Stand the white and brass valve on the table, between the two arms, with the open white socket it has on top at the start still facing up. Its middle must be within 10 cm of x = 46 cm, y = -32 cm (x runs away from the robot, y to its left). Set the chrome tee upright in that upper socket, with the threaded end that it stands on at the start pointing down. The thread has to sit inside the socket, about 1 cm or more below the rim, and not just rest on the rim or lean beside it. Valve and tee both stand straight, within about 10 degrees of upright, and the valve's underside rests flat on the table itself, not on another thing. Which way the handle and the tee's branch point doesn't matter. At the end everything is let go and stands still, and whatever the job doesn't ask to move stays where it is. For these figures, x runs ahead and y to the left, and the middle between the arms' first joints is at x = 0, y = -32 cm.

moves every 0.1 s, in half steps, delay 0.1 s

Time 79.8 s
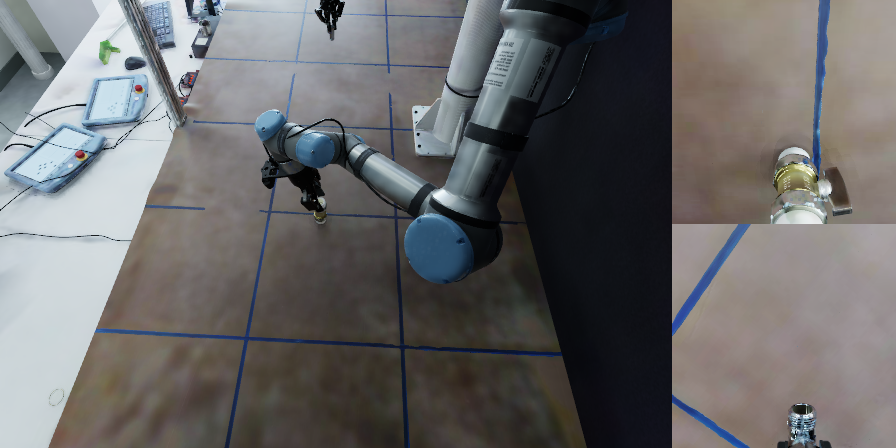C556 R494725646510598486582500558024 L489727420534594498505500600046

L500498500500500500463
L500498500500500500468
L500500500500500500468
L500488500500500500468
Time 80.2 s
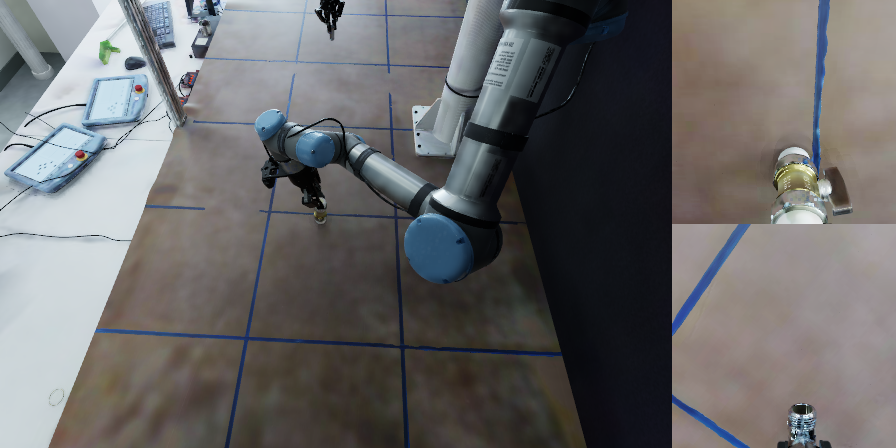C556 R494725646510598486582500558024 L489727420534594498505500600033

L500478500
L500456500
L498438498
L498424498
L498416498
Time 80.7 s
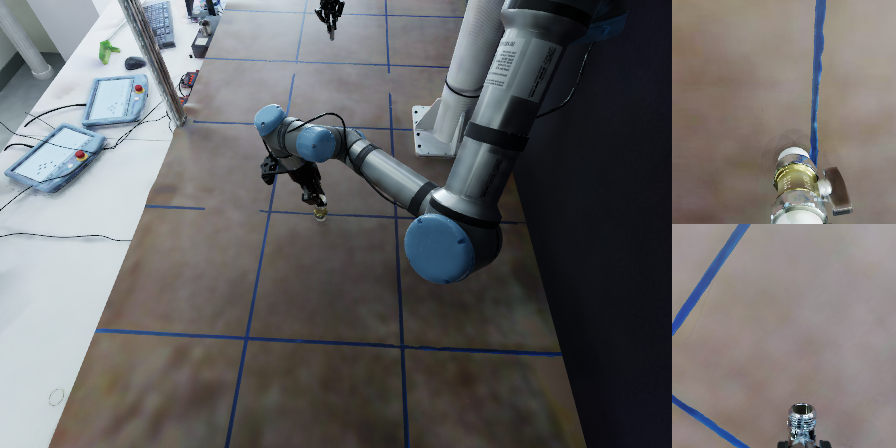C556 R494725646510598486582500558024 L490723420535594498505500600033

L498434500
L498454500
L498474500
L498486500
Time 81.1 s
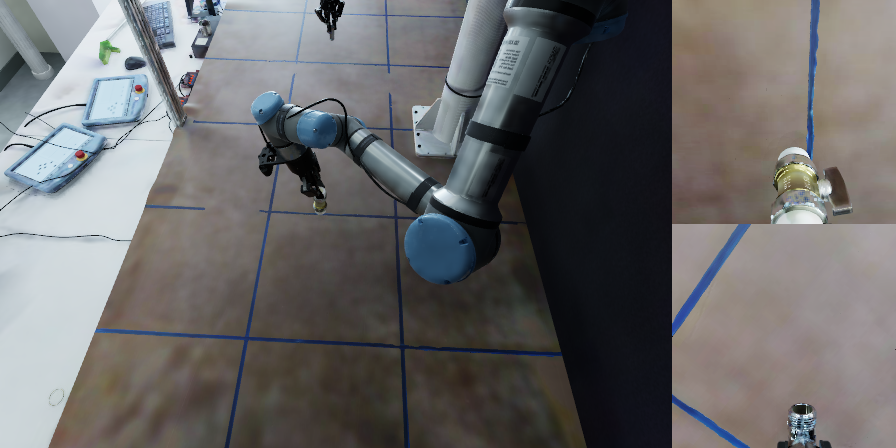C556 R494725646510598486582500558024 L490715420535594498505500600033

L500494498
hold
hold
hold
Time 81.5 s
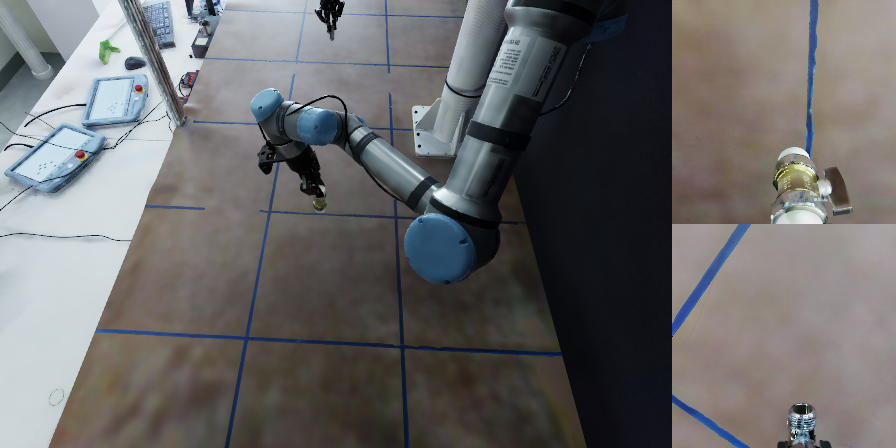C556 R494725646510598486582500558024 L489713420534594498505500600033

hold
hold
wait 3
L499502534500486500490
L498500568500472500490
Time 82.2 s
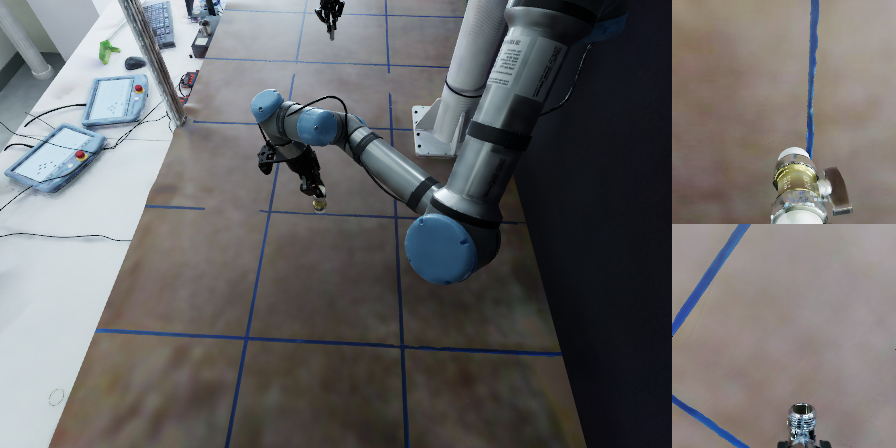C556 R494725646510598486582500558024 L489714420534594499505500600033

L499500621500450500490
L498500661500434500490
L499500687500422500490
L500500703500416500490
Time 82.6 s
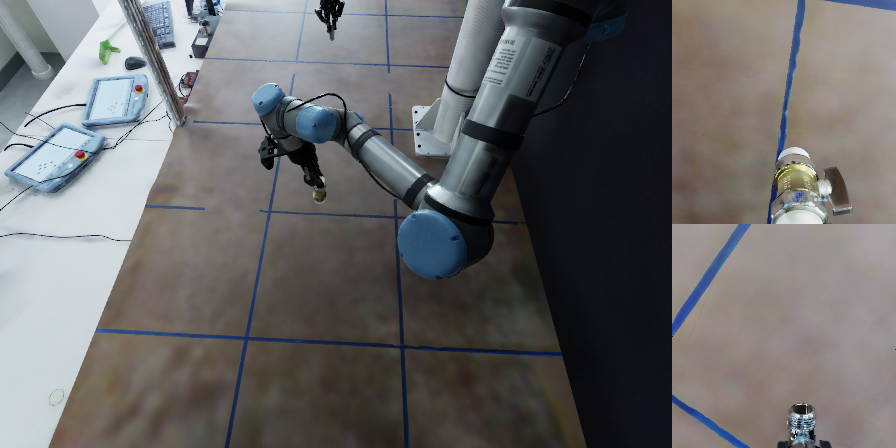C556 R494725646510598486582500558024 L489714431534594504487500599033

R499496484 L499498711500414500490
R499490468 L499498713500412498490
R497482446 L499498715502412498490
R497476424 L500498717502410498490
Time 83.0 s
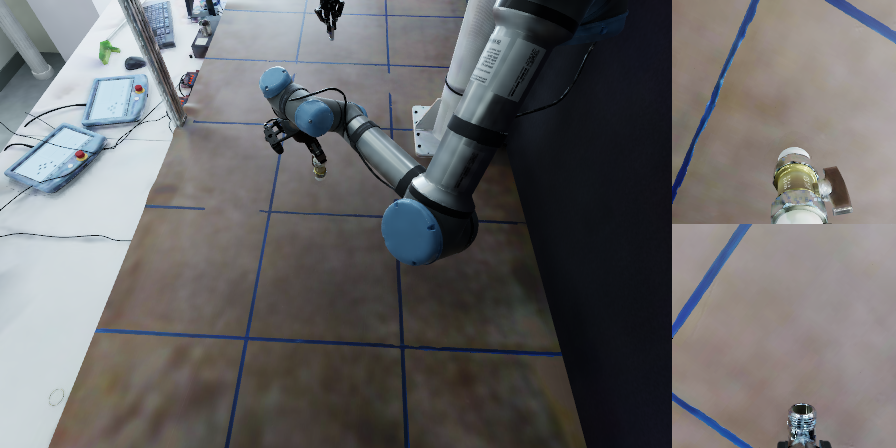C556 R494725645510599486582500558024 L488714456530594516453500588033

R496472408 L500498717502410500490
R495468396 L500498717502410500490
R496466390 L500496717502410500490
R496464384 L500496717502410500490
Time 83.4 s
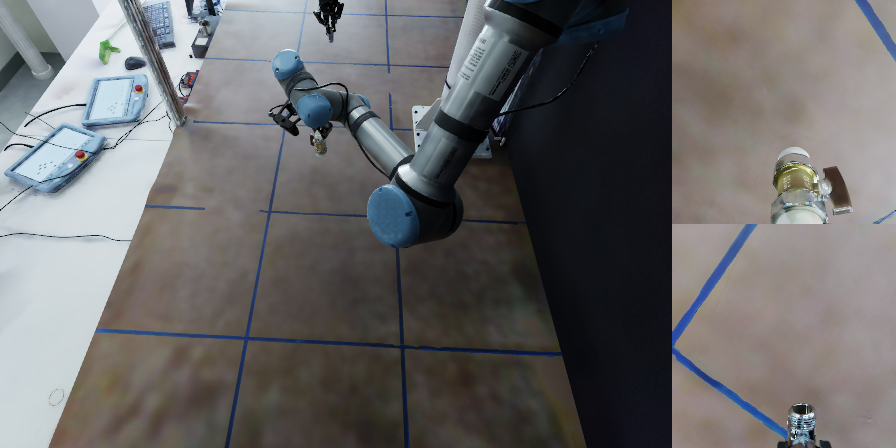C556 R493721635510599486582500558024 L488714481522594526423500564033

R495464382 L498500717502410500490
R495464382 L497504715502410500490
R495464382 L499528687502428500490
R495464382 L500552657502448500490
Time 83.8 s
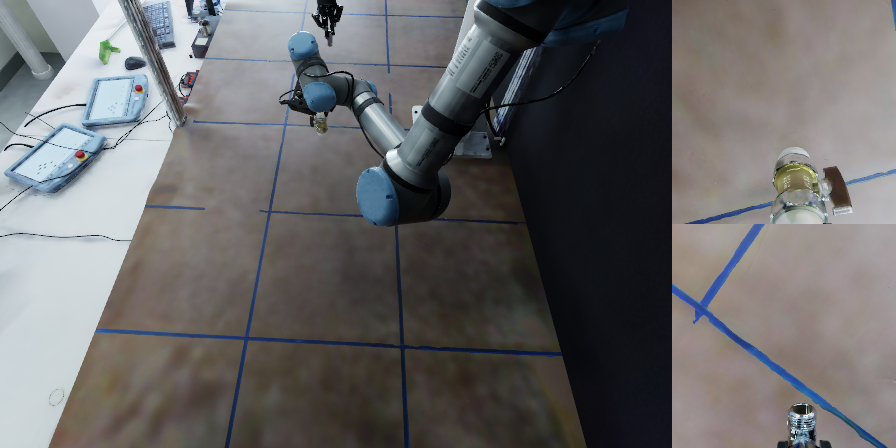C556 R492717622510599486582500558024 L487715507511594532405500532033

R495462380 L502564608500468500490
R497462380 L502570568500482500490
R497462380 L501560538500492500490
R497462380 L502550520
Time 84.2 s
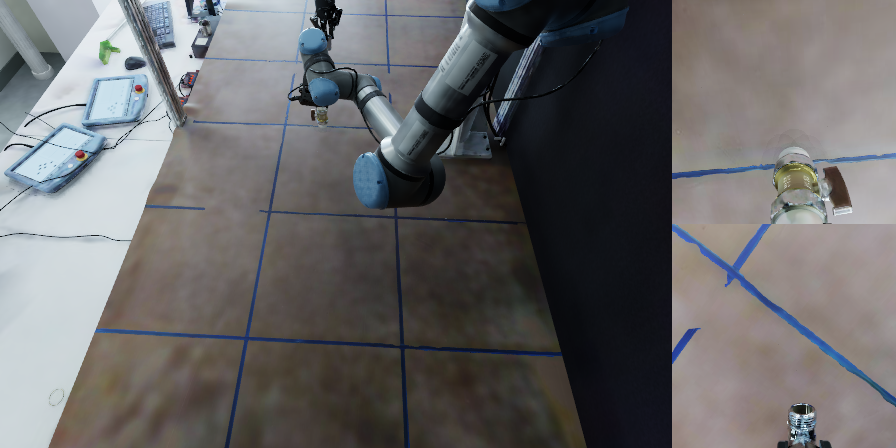C556 R491713608510599486582500558024 L487722521505594533401500515033

R498464384 L503532512
R496464386 L503518508
R497468396 L503508506500500500530
R498470406 L503502506500500500530
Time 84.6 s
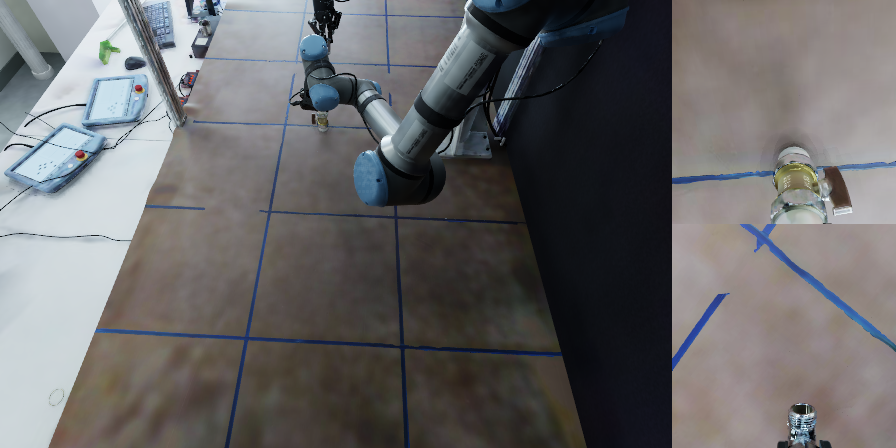C556 R491709594510599486582500558024 L487727522505594533401500514033

R499476420 L503500506500500500530
R498480434 L501498506500500500530
R497488426 L500482498504498500530
R498492412 L499468490506496499513
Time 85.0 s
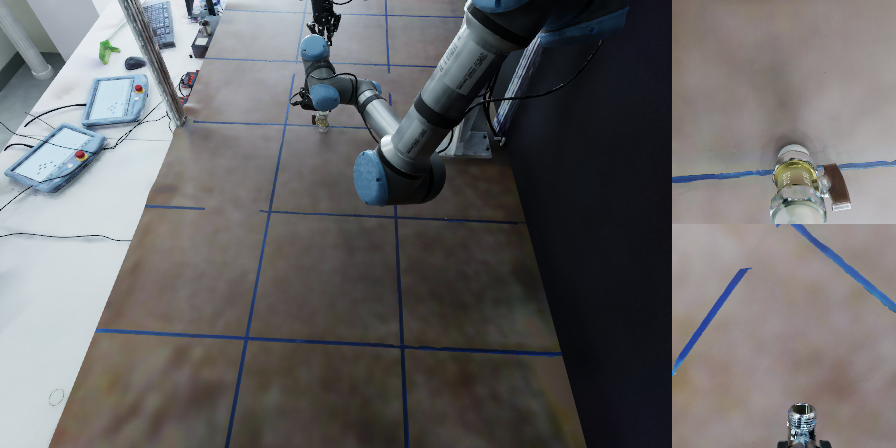C556 R490705584510599486582500558024 L488727523505594533401500513056

R495496382 L499438472512492499500
R495498356 L496414452516488499500
R493500336 L501392418522482498500
R494500324 L506376391526478498500
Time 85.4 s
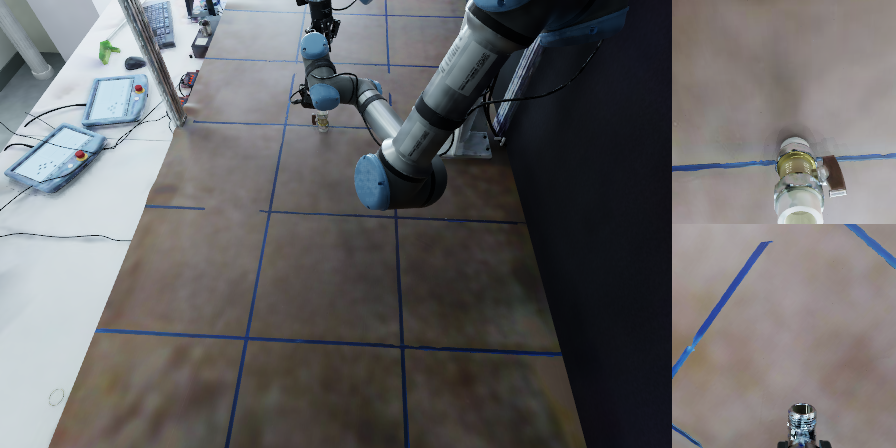C556 R489704571510599486582500558024 L488721521504593537401500511062

R493500316 L512374362530476499500
R493500314 L518374344532474499500
R493504316 L521376333534474501500
R494506318 L525380329534472501500
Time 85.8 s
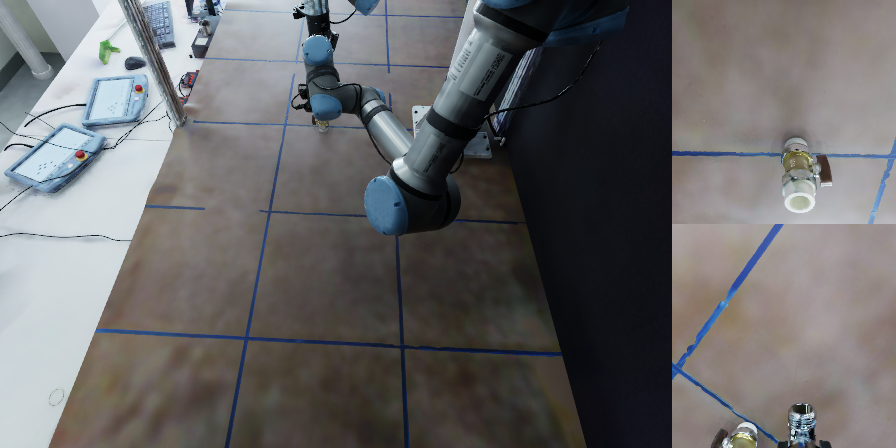C556 R488705550510599486582500558024 L489707506501587548400500501062

R496514342 L522394345530476501500
R496522364 L522406363526478502500
R499526396 L515434404518486502500
R499528422 L510456437512490501500
